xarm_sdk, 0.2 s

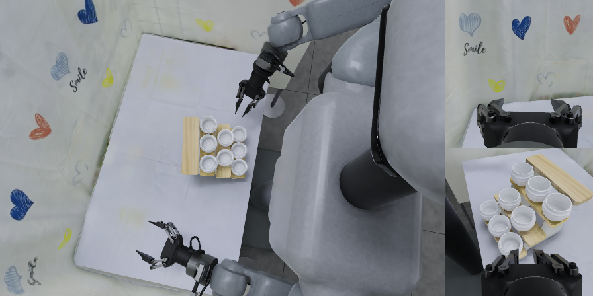R 196 -246 155, 25 59 -77, 94 -33 6, 27. L 408 209 214, 94 -15 -30, -16 -99 -2, 89. Camera 198 60 1029, 4 -19 -98, -98 -19 0
right.set_servo_cartesian([196.4, -246.1, 155.4, 175.9, -39.4, 73.2])
right.set_gripper_position(255)
left.set_servo_cartesian([408.3, 209.1, 213.7, -176.6, -72.4, -12.6])
left.set_gripper_position(850)

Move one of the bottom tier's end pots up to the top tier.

right.set_servo_cartesian([185.3, -233.9, 147.0, 177.2, -37.7, 78.6])
right.set_gripper_position(256)
